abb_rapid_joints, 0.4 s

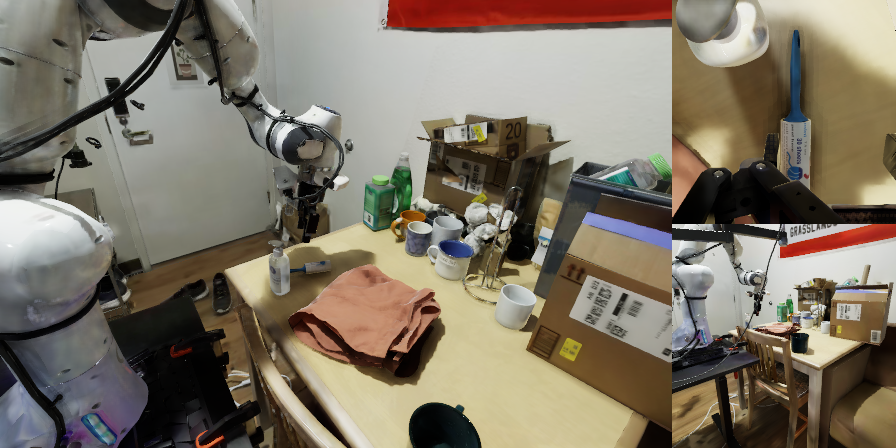R joints 34 24 -13 -118 19 133 25, 513 225 132, -16 10 -98, 33 94 4, 67. Camera 124 -474 597, 51 71 -48, 82 -57 3
MoveAbsJ [33.8,23.6,-13.3,-118.4,19.2,133.4,25.1], vmax, fine, tool0;
g_MoveTo 66.8;

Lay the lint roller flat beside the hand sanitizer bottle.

MoveAbsJ [34.5,23.8,-14.2,-116.4,16.4,130.3,28.2], vmax, fine, tool0;
g_MoveTo 85.0;
